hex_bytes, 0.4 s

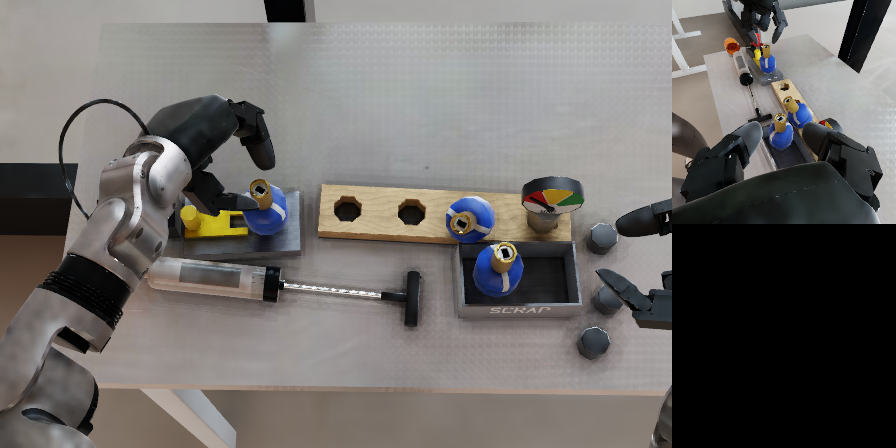R 219 680 258, -81 42 40, 44 0 90, 37, tips -13 59 129, -14 105 127, -47 42 59. L -103 747 362, 52 83 -21, 29 6 96, 36, tips 8 62 125, 9 106 132, 45 42 56. Camera 865, -3 92 39, 100 3 0

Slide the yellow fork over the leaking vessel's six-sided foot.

8008008008008008008E58008008008008008008008008008E97916FD6A498A57890D800800800800800800800800800
